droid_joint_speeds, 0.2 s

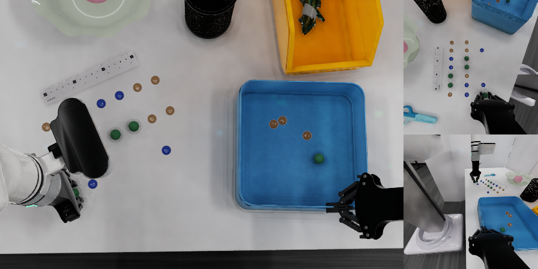R joints 5 109 -66 -68 -119 -102 67, 218 -216 51, 2 67 -74, 100 -3 1, 3. L joints -44 -82 155 99 122 59 -188, 244 169 21, 3 -10 -99, -91 -41 1, 15. Camera 149 2 850, 22 -3 -98, -1 -100 3

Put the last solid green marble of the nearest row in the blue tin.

[0.00, 0.00, 0.00, 0.00, 0.00, 0.00, 0.00, 1.00, -0.29, 0.10, -0.22, 0.39, -0.19, 0.28, -0.24, 1.00]
